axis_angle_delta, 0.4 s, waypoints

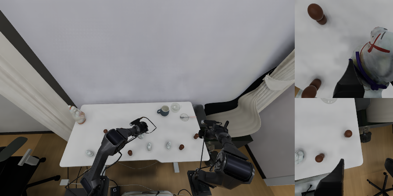R 250 -430 232, 24 -14 -96, -17 -98 10, 80. L 359 61 101, 29 18 -94, 51 -86 -1, 55. Camera -54 11 1057, 63 -3 -78, -5 -100 1

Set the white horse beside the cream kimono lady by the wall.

right position: 0.0 0.0 0.0
left position: 2.7 6.8 4.1; rotation: 0.12 0.91 -0.40 6.8; gripper: 1.4
